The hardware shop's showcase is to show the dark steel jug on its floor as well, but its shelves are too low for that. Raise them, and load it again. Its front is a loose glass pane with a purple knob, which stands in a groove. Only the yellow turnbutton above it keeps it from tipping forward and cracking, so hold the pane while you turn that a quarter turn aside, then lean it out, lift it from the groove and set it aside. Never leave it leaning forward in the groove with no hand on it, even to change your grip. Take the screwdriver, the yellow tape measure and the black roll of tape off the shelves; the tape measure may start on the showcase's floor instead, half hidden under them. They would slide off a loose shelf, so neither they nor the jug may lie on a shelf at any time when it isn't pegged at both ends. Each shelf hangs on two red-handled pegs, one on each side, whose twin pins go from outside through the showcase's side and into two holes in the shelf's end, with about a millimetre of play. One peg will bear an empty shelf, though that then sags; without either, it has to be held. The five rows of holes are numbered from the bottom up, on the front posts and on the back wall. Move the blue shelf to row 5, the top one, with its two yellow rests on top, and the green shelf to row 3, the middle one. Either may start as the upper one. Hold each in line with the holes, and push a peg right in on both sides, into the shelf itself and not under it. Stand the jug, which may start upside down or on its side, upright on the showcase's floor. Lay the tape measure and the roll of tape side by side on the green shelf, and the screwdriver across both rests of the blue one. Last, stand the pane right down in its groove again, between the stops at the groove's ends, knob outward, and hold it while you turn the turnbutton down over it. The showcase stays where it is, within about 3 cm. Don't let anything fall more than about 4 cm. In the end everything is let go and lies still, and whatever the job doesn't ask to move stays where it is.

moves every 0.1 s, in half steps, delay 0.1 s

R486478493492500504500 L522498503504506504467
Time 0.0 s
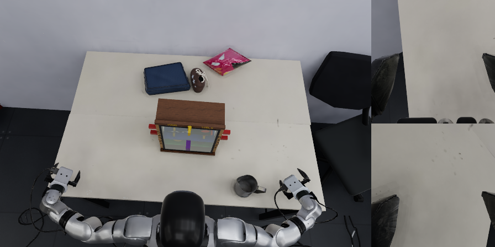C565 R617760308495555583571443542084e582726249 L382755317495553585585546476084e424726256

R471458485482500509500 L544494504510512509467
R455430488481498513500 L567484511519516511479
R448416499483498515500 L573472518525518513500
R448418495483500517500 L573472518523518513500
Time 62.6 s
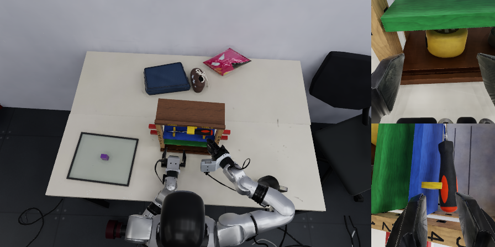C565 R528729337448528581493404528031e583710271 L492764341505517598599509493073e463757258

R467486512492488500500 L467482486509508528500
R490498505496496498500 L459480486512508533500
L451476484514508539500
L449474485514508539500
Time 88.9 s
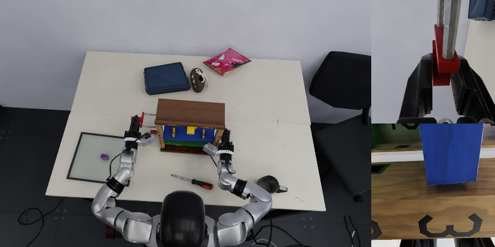C565 R550740352509498600499400498016e572729281 L456723361508498600498600502016e431732277

L492500500
L494500500
L496500500
hold
hold
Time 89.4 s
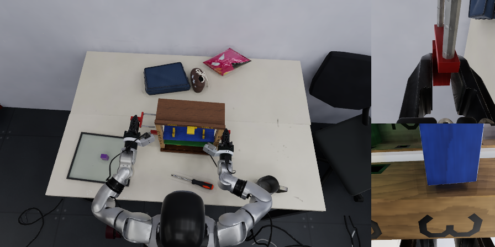C565 R550740352509498600499400498016e572729281 L455722361507498600497600502016e431732277

hold
L504502500
L508502500
L512502499498500500490
L518502499
L518500499
L518500499
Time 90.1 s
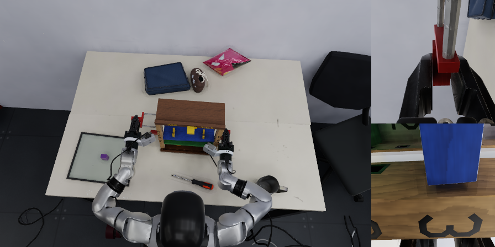C565 R550740352509498600499400498016e572729281 L456723361506499600498600501016e431732277

L520500499
L522500499
L522500499
L524500501
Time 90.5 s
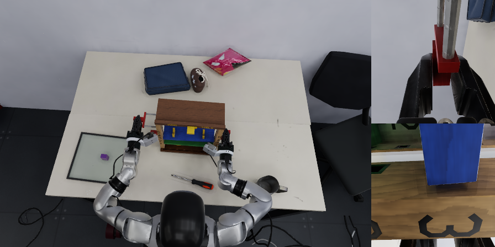C565 R550740352509498600499400498016e572729281 L458723361506499600498600501016e432733278

L520500501
L514500499
L508500500
L508500500
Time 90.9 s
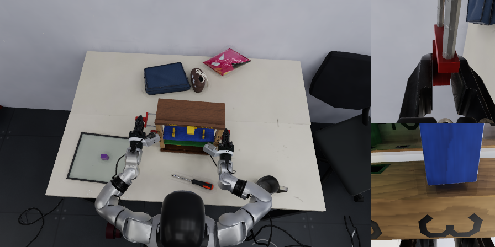C565 R550740352509498600499400498016e572729281 L460723361506499600498600501016e433733279

L508500500
L508500500
L506498500
hold
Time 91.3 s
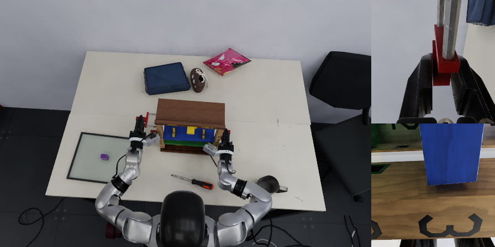C565 R550740352509498600499400498016e572729281 L461723361507499600497600501016e433733279

hold
hold
hold
L500506500500500500531
L500510500500500500531
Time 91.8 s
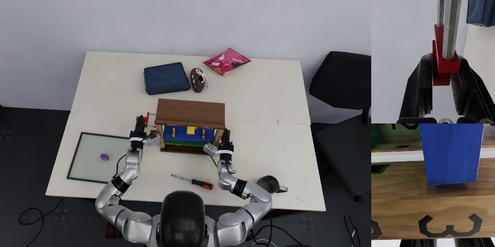C565 R550740352509498600499400498016e572729281 L461723361507499600497600501023e433733279

L500510500500500500524
L498510500498500500506
L493508484
L488506467
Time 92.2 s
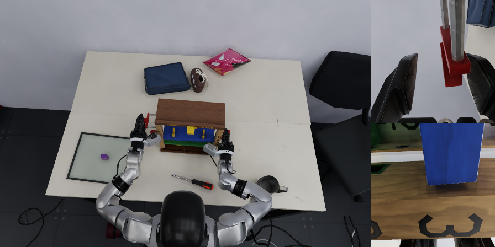C565 R550740352509498600499400498016e572729281 L461724361507499600498600501046e433734278

L485500451
L483492445
L488492463
L495488482
